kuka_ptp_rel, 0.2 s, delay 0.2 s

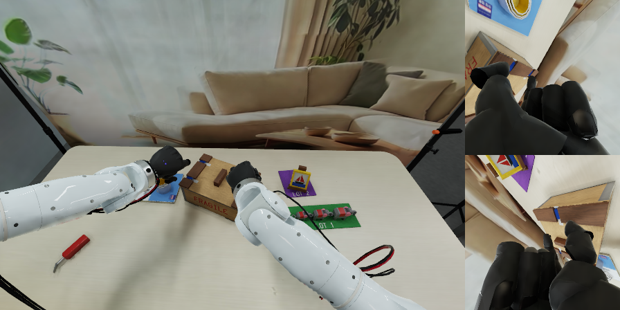R joints -70 -70 43 -104 -103 7 46, 503 -45 159, 28 2 -96, -96 -7 -28, 39, tips -12 -129 194, -10 -175 193, -20 -127 109, -5 -129 101, 11 -125 93. L joints 17 -36 16 -89 52 12 10, 565 188 161, 34 -13 -93, 86 -35 36, 39, tips -31 112 192, -30 159 187, -33 122 110, -15 126 104, -3 128 97. Camera 82 -11 704, 72 1 -70, 0 -100 -1

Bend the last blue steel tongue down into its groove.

R: GRIP(42.2)
L: PTP_REL {A1 -1.35, A2 -5.57, A3 -1.33, A4 5.52, A5 -5.46, A6 -4.03, A7 -6.48}
L: GRIP(65.9)
L: SET_thumb({thumb_x -0.9, thumb_y -1.0, thumb_z 0.0})
